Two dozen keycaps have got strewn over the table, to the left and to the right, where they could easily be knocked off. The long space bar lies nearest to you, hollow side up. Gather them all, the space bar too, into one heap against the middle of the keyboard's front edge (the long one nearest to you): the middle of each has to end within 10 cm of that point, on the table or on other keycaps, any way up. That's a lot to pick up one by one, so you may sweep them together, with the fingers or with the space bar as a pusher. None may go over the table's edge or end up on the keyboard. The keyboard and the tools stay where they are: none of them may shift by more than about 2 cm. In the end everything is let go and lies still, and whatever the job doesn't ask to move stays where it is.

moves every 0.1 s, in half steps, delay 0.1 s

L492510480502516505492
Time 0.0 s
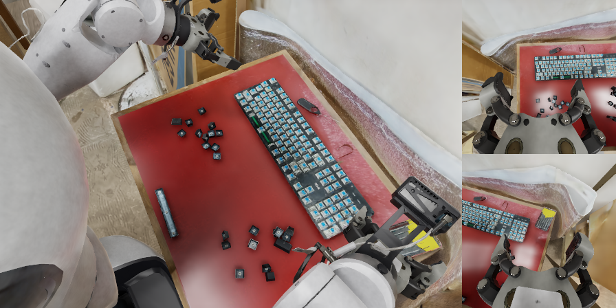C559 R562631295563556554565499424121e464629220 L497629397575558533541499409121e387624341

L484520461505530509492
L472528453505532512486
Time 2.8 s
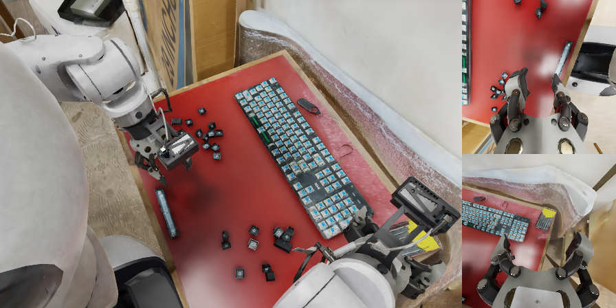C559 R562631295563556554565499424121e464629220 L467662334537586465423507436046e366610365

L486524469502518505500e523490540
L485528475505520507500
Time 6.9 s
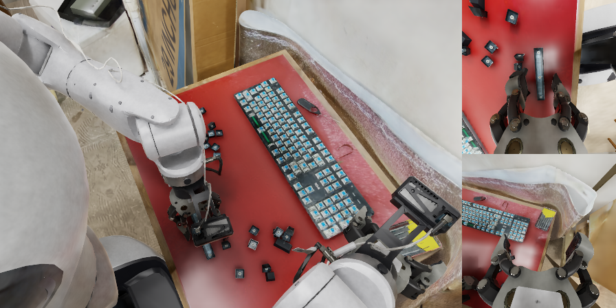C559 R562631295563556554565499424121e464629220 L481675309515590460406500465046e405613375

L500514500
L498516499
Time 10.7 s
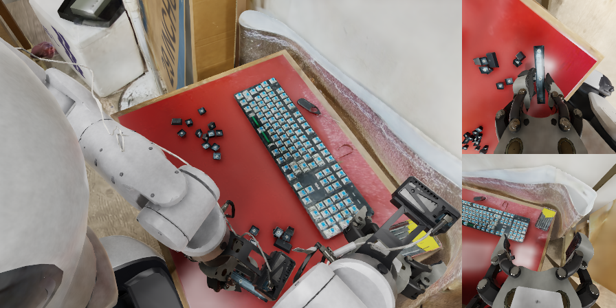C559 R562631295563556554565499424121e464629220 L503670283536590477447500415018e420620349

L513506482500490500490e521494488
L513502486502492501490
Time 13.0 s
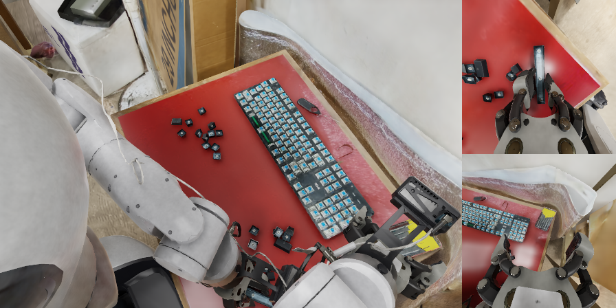C559 R562631295563556554565499424121e464629220 L508678280539590483460500408017e424620343

L493500564500482500490
L493500570499482502490
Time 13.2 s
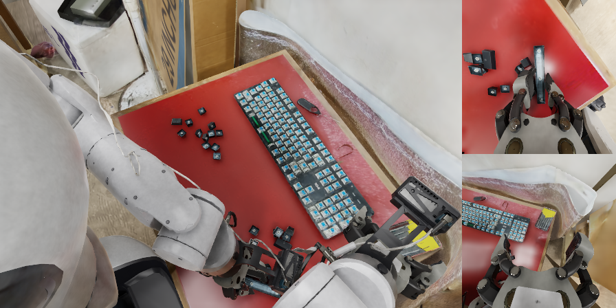C559 R562631295563556554565499424121e464629220 L508678286540590486466500406017e422620346

L494500544500490500490
L494498544500490500490
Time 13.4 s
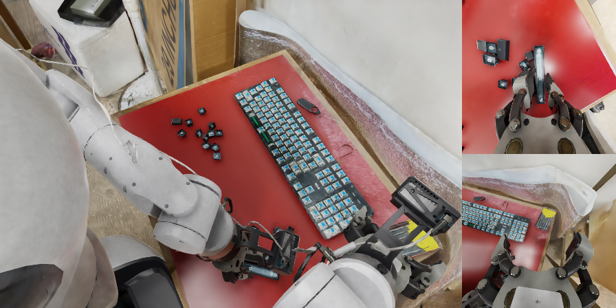C559 R562631295563556554565499424121e464629220 L507678293541591488472500404017e419621349

L492498556498486499490
L496500545500490500490
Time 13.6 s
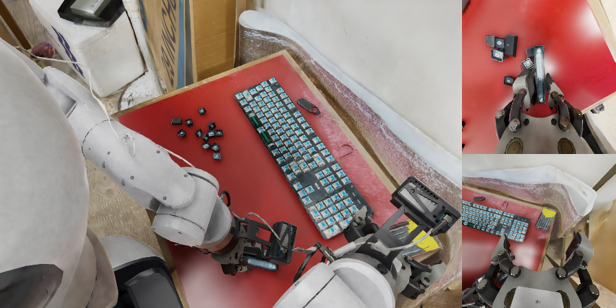C559 R562631295563556554565499424121e464629220 L507678297542590490475500403017e417621351

L492502543499492502490
L492498556497492501490
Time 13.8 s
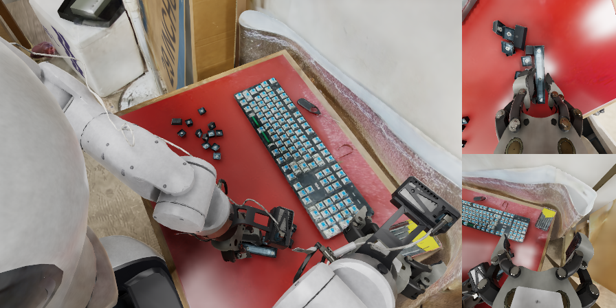C559 R562631295563556554565499424121e464629220 L506678302542590491479500402017e415620354

L494500548500492500490
L496500545
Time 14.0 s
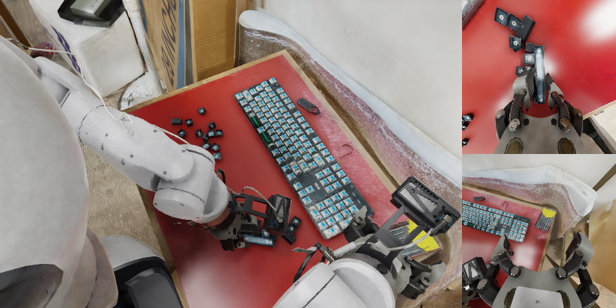C559 R562631295563556554565499424121e464629220 L506678308542591492482500402017e413620356

L493498555500496500490
L494500548
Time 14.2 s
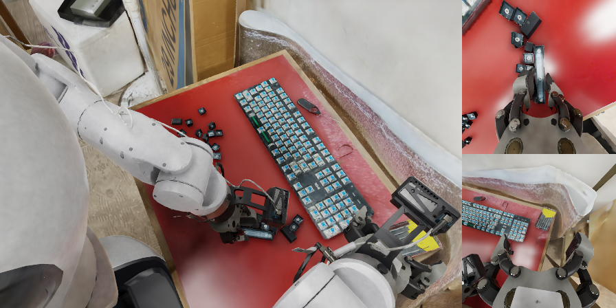C559 R562631295563556554565499424121e464629220 L505678313542590492483500402017e412620359

L494500544
L491500556e479486539
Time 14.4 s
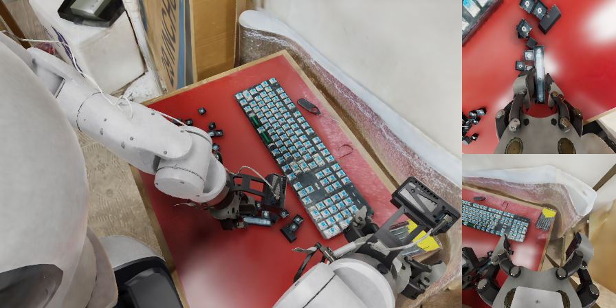C559 R562631295563556554565499424121e464629220 L505678318542591494484500401017e410619362

L494500548e486488533
L496498549500504500490
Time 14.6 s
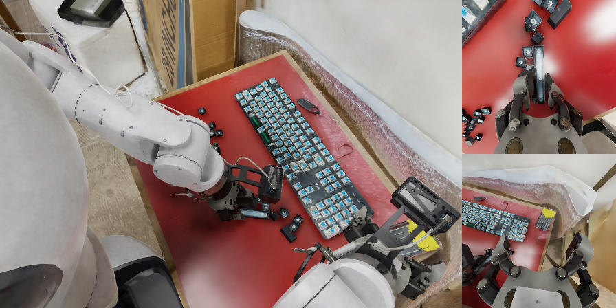C559 R562631295563556554565499424121e464629220 L504678323542591493484500401017e408618365

L493498559498510499490
L497498552
